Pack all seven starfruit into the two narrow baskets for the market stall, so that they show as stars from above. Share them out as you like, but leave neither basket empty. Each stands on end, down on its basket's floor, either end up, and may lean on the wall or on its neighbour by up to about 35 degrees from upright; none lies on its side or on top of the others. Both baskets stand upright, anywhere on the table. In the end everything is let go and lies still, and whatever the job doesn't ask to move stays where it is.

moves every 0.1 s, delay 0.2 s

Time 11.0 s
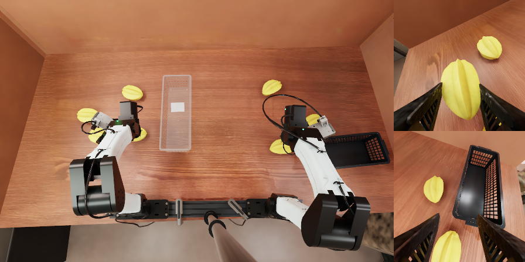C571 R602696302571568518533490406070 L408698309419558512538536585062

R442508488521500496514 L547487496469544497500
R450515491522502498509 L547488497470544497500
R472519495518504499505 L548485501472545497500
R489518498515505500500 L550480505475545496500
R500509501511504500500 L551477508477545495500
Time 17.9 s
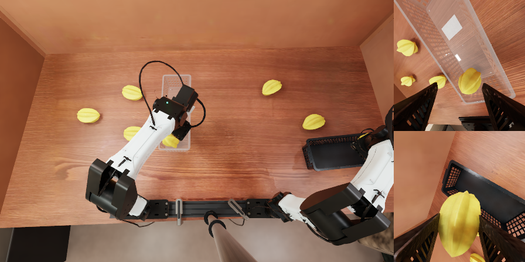C571 R654681295545587521422549462062 L474692319480595525586530459081

R527494519523510510500 L450498546524439493500
R511491518517504506500 L447501555523442494500
R505487517512501503500 L446500558524444494500
R502484515510499500500 L446502559524446494505
R503484513508499499500 L446504558525446494505
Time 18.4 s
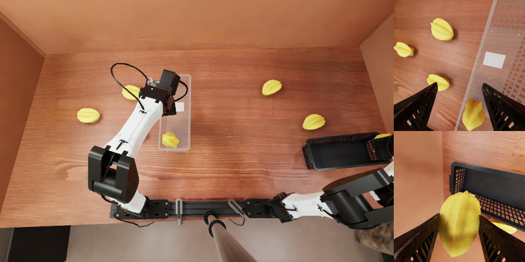C571 R665684297537588531411543485062 L455692340465588531590522537081

R502486511507499499500 L451511552524448494500
R502486511507499500500 L457517545523451495500
R502488509505499499500 L471521528519461496500
R501492506504499500500 L483521515515470497500
R499498503 L492511505510481499500
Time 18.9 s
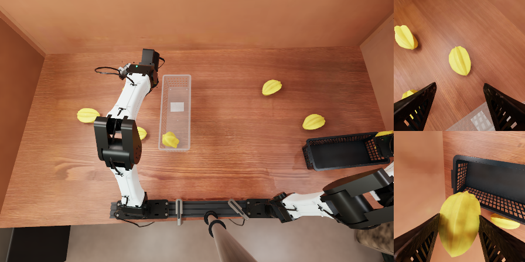C571 R666680300537585536411544487062 L435700361452583528551501586085

R500499502 L496502503507489500500
R501499500 L497497502505493501500
L497497501503495501500
L498497501503496501500
L498497501502497502500
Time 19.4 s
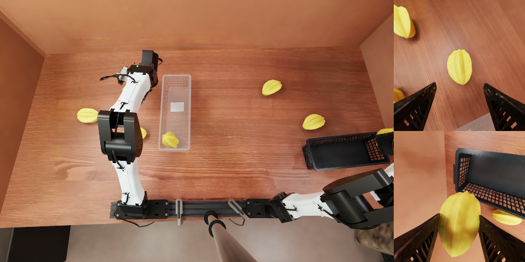C571 R666679301537585538411544488062 L434703362450583527539494592085

L498498500
hold
hold
hold
hold
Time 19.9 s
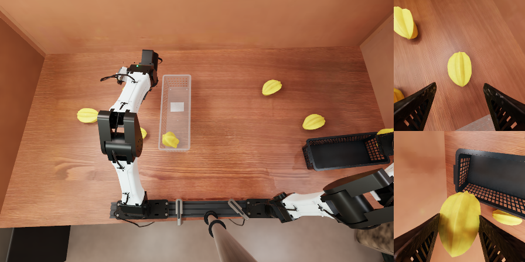C571 R666680300537585538411544488062 L433702362448581527537492593085

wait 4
R499513502498500503500 L496511503498499500500
R498526504497501506500 L491521505496498500500
R497544506495501510500 L486531506494497500500
R496554508494501512500 L481534505493496500500
R495556508493501512500 L480529504494496500500
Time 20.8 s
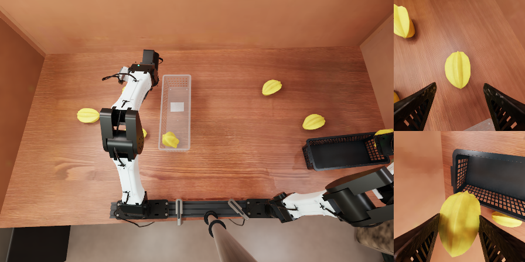C571 R667686301532587536409539487062 L432708364448582524536495593085

R493554509493500511500 L483524504495497500500
R493544508494499509500 L489513502497499500500
R495537507495499507500 L494505501
R497528506496499505500 L496499500
R498520507497499503500 L497499500
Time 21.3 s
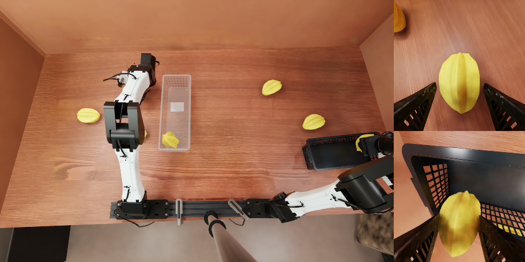C571 R665706302517594528404522485062 L427717366446583517532501595085

R499510507 L497500499499500499494
R498504506 L497500498499500499494
R497504505 L497500499499500499488
R497504505 L498501499499500499488
R497504505 L500501500499501499488
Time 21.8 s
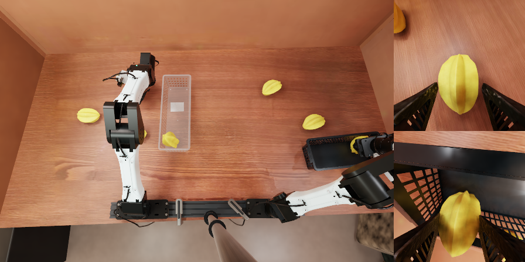C571 R665710302514595526403519485062 L426717366446583517531500595076

R497504505 L501501500500501499488
R497504505499499500514 L497492499500500500488
R497504503500500501514 L493483497499500500488
R498504501500500501509 L474482497500500500488
L457482498503500500488
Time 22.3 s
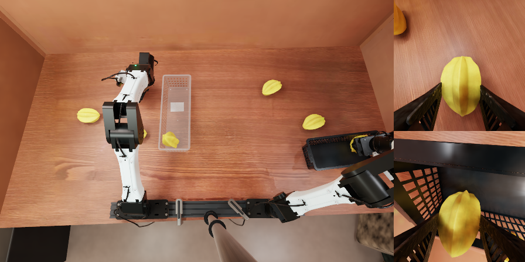C571 R665711304514596526403519484075 L425716365447583515532503595061

R497486495502501497505 L451487496503500500494
R495472491503501495505 L455492492502500500494
R492451487502500491506 L477498493501502500494
R493431487502498488500 L495502496501503500504
R473439500489486479500 L504502496
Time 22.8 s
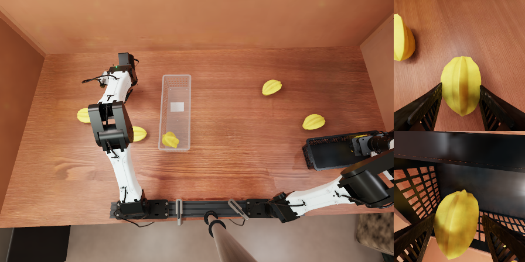C571 R664708303517595527404521484082 L407716364446583515528502596060

R454455515477475472500 L506501495
R435475527467466468500 L506501494499502499527
R432488524462465465500 L506501494499502499527
R439494517460467462506 L505499495500501499515
R444493515461468459506 L504498496
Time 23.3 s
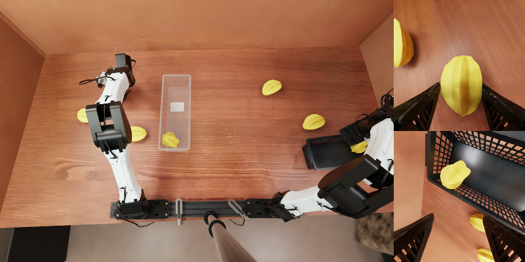C571 R642692315538591516426540446084 L407717364447583515530502595086

R450495515462469458500 L508481496504503506500
R454499517463469457500 L512463496508506512500
R466517513464471459500 L521439491512510521500
R475531509465473461500 L528423488514513528500
R493531497472481470500 L523449486513512531500
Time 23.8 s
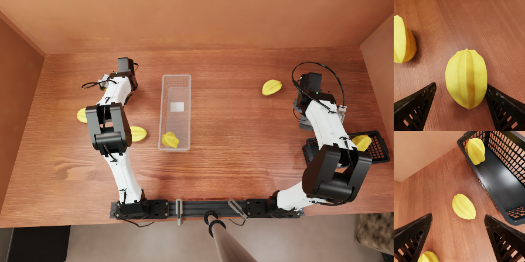C571 R614696329572568509484530406089 L411713362442578524536498593086

R504525491478488477500 L513481486511511531500
R510510488485494485500 L500517483501506524500
R508501489489497490500 L492534481492502518500
R506497491492498494500 L492521490493500511500
R504497492494499495500 L495517493493499507500
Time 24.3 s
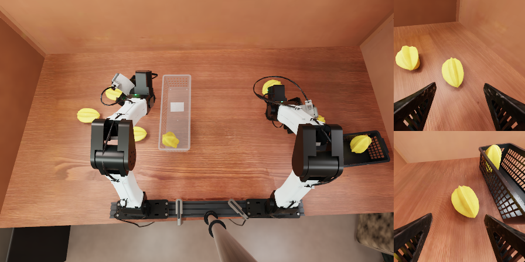C571 R611707330585551511506510401089 L419702360429549550552490585086

R504498492495500496500 L496513494494498505500
R504499492496500497500 L497512495496498503500
R503499493497500497500 L497512496497498503500
R502499495 L498512496497499502500
R501498498 L498510496497499502500
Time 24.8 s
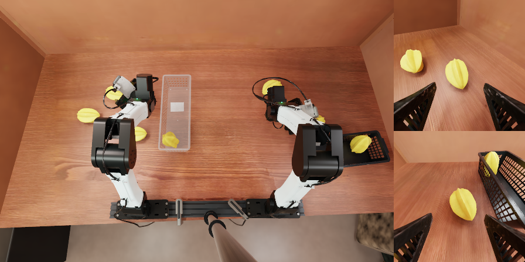C571 R612707328587549509508505400089 L418703360426547548553495585086

R501498500 L499506497
L499502499
hold
hold
hold
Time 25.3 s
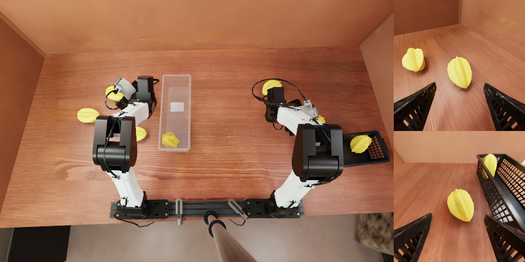C571 R613707328587548509508504400089 L418706358425547546552498586086

R509506501499503501500 L492508505499499500500
R517513502498505501500 L485514509498497500500
R524520504496507501500 L478519514497496500500
R528523507496507501500 L472513521500494499500
R524520509497506501500 L474505523502495499500
R521516509497505501500 L478503521502496499500
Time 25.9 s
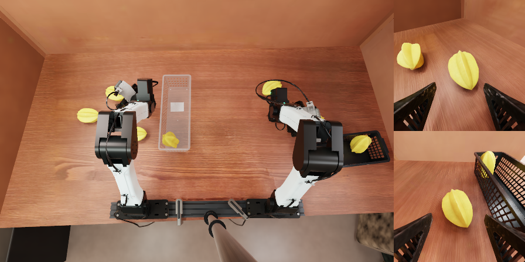C571 R619712327588548501501500400089 L413715360423549540548504587086

R513510509498503501500 L487499516502498499500
R507505508 L493495512
R503502507 L497491510503500499500
R502502506 L497490510503500499500
R502502505500501501494 L497490510503500499494
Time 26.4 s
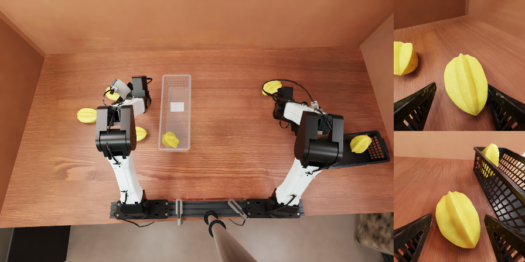C571 R623716328588548496497497400089 L408718362422550537545505589086

R502502505500501501494 L497490511503500499494
R502502504501501501488 L498492508503500499488
R501502502501500501488 L499496504502500499488
R500502500500500501488 L500499502500500499488
R500502500500500501488 L500499502500500499488
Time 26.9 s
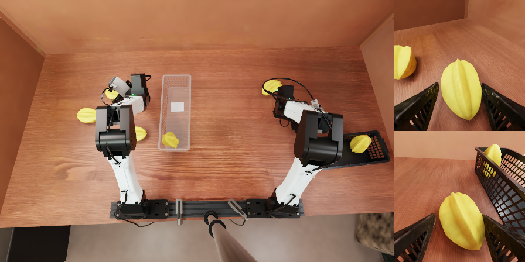C571 R624716329588548496497498400074 L407716364422549538545502589071

R499488500497497502488 L500484502501500497488
R499475501494495503488 L500471500501500495488
R502452499489489504488 L515453501504499486488
R505430499488485505494 L531436503508498478488
R514422489483478506494 L554426511515495470494
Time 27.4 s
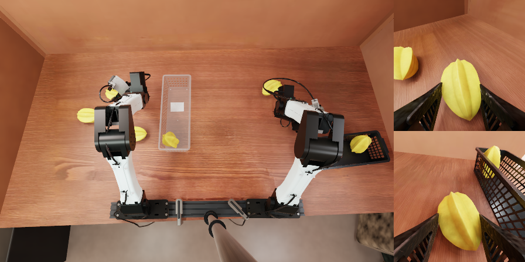C571 R623713328586551494501488401066 L408715362425557532546511588061

R520429479478473508494 L570426516520494466494
R525446464470469509504 L585438515519493462494
R525463456464466510500 L589449510516493459504
R524473453461463511500 L589454508514491458500
R523476453461460512500 L589456506512491457500
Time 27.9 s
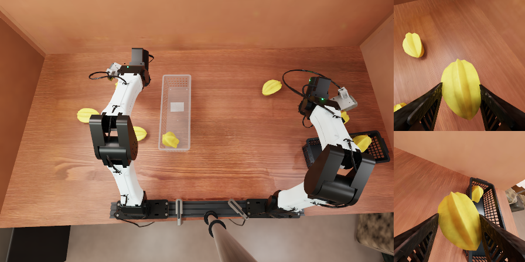C571 R634685318581559503527467410066 L431693363450581531540490591061

R522478454462458512500 L591461505510491457500
R522479457463457512500 L593469503506492456500
R519484467467458511500 L590483501503493456500
R518485476473460510500 L586493499500494457500
R509496489481467507500 L563507496498496466500
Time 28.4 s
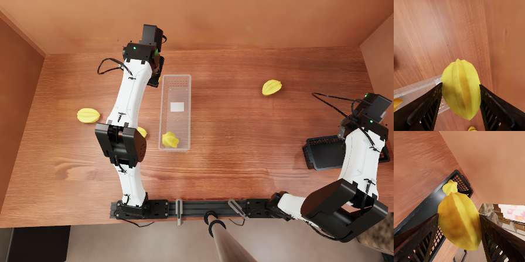C571 R648679295566575498565441452066 L464676365492591540520462590061

R503505499487474504500 L543515497498497475500
R498505505493482502500 L524518492496498485500
R496504505497488501500 L513509489496498491500
R495505503499493501500 L509497492499499494500
R496505502500496501500 L507495493500499496500
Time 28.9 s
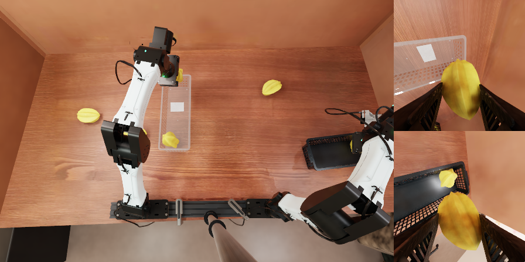C571 R651678291561579501578440484066 L479681366517591539506460591061

R496504501501497501500 L506495493
R496504501 L505495493
R496503500 L504493494
R497500500 L503491496
R499496500 L502493498
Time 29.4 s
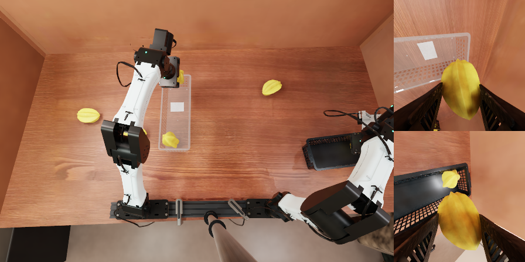C571 R650680292560580503580441487067 L479682365519591538503461592061

R500495500 L501498499
R500496500 L501502499
R500498500 L501503499
hold
hold
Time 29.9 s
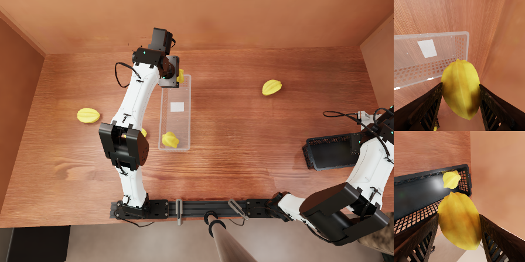C571 R650680292560580504580441486067 L480680364519590539503460591061

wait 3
R500513500497500503500 L501513501496501501500
R500526500494500506500 L503526501493501501500
R501544499489499510500 L506544501489502502500
R501559499486499513500 L507561501485503502500
R500561498485498514500 L508566501484503503500
R500556497486499513500 L507560501485503502500
R500546496488499511500 L506546503489503502500
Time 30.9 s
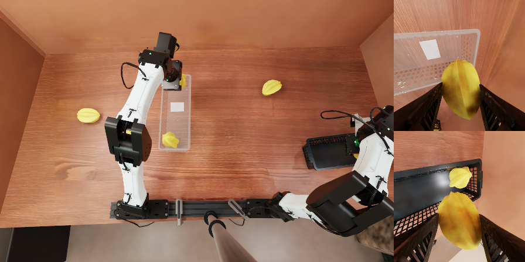C571 R650694292551586495586449493067 L482694363518594528505471596061

R501540495490500509500 L505536505492502501500
R501531497493500507500 L504528505495502501500
R501525498494500505500 L503525504495502501500
R501517498495500504500 L502518503497502501500
R501511499497500503500 L502514503
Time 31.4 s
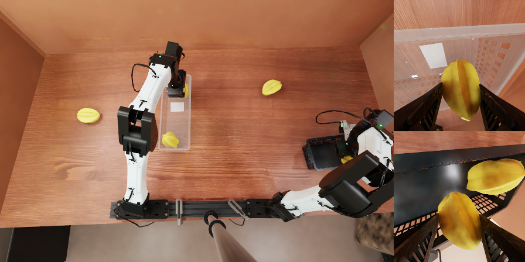C571 R650708290541590485591458498067 L483707363517597517506482598061

R502507499497500502500 L501510502
R502506499 L501510502
R502506499 L501510502
R502506500 L501510502
R502503500498500501514 L501509503498501500514
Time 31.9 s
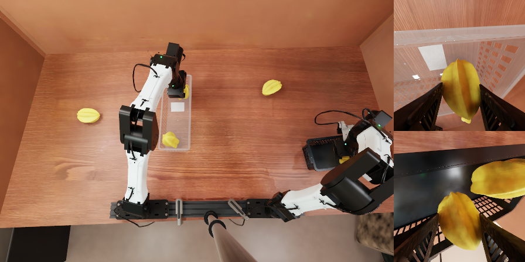C571 R649709290540590484592460499066 L483708363517597516506482598061

R502503500499500501514 L501506502499501500513
R501502499499500500508 L500502501500501500508
hold
R495484504503497496505 L497487498502500500500
R490470507507496493505 L495473496504499499500
